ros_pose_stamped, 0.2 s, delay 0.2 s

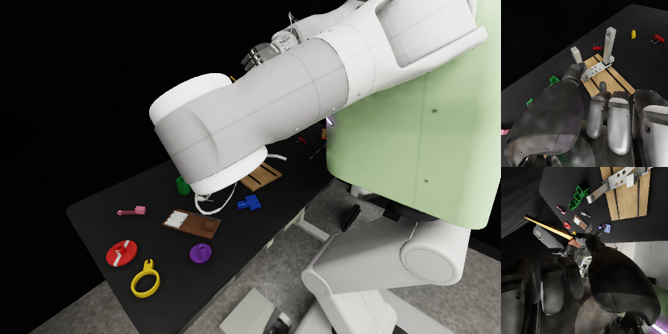R 455 13 329, 36 58 -73, 19 -81 -55, 13, tips -41 -85 194, -41 -105 195, -24 -79 96, -4 -83 91, 16 -88 80. L 403 88 167, 64 -72 -25, -59 -27 -76, 48, tips -48 67 199, -48 125 199, -25 76 99, -5 79 94, 14 82 85. Camera -67 610 564, 53 -62 -57, -76 -65 0
right_pose: {position: {x: 0.4550, y: 0.0134, z: 0.3292}, orientation: {x: -0.930, y: -0.035, z: -0.203, w: 0.304}}
right_gripper: {position: 0.0133}
right_thumb: {thumb_x: -0.0410, thumb_y: -0.0850, thumb_z: 0.1935}
right_index: {index_x: -0.0409, index_y: -0.1054, index_z: 0.1946}
right_middle: {middle_x: -0.0239, middle_y: -0.0786, middle_z: 0.0961}
right_ring: {ring_x: -0.0043, ring_y: -0.0827, ring_z: 0.0907}
right_little: {little_x: 0.0163, little_y: -0.0883, little_z: 0.0796}
left_pose: {position: {x: 0.4026, y: 0.0876, z: 0.1671}, orientation: {x: -0.508, y: 0.605, z: -0.613, w: 0.017}}
left_gripper: {position: 0.0475}
left_thumb: {thumb_x: -0.0479, thumb_y: 0.0672, thumb_z: 0.1990}
left_index: {index_x: -0.0479, index_y: 0.1252, index_z: 0.1995}
left_middle: {middle_x: -0.0248, middle_y: 0.0763, middle_z: 0.0994}
left_ring: {ring_x: -0.0048, ring_y: 0.0787, ring_z: 0.0942}
left_little: {little_x: 0.0141, little_y: 0.0822, little_z: 0.0845}

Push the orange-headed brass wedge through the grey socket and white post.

right_pose: {position: {x: 0.4548, y: 0.0135, z: 0.3290}, orientation: {x: -0.930, y: -0.035, z: -0.203, w: 0.304}}
right_gripper: {position: 0.0000}
right_thumb: {thumb_x: -0.0411, thumb_y: -0.0848, thumb_z: 0.1936}
right_index: {index_x: -0.0410, index_y: -0.1058, index_z: 0.1948}
left_pose: {position: {x: 0.3699, y: 0.0195, z: 0.1938}, orientation: {x: -0.594, y: 0.470, z: -0.639, w: -0.135}}
left_gripper: {position: 0.0472}
left_thumb: {thumb_x: -0.0479, thumb_y: 0.0671, thumb_z: 0.1990}
left_index: {index_x: -0.0481, index_y: 0.1257, index_z: 0.1995}
